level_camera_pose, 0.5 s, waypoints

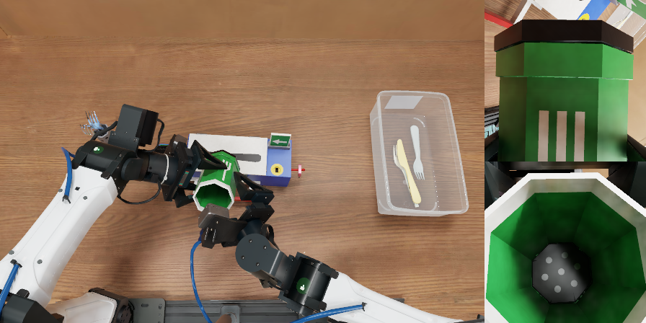R -35 654 178, -45 30 84, 51 -69 51, 92. L -65 660 208, 82 57 -1, 47 -67 57, 72. Camera 861, -1 94 35, 100 1 0
R491664294455530584551431551092 L484665302582557499547433557072

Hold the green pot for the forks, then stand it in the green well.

R494660288455529584552432551093 L469654302582554519533429562031
